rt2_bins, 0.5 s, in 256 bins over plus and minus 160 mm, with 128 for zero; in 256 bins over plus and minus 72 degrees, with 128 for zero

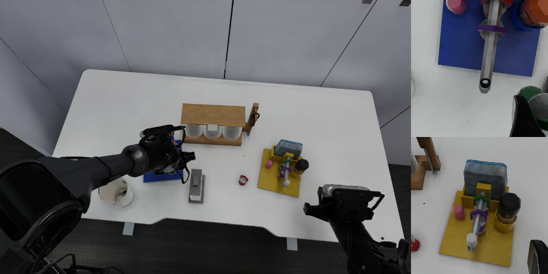R 255 -261 228, 76 2 -65, 2 -100 -1, 12. L 316 150 151, 21 9 -97, 33 -94 -2, 27. Camera 83 24 858, 42 4 -91, 9 -100 0

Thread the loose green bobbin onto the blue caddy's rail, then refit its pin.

0 128 128 128 128 128 128 242 102 147 103 126 133 118 202
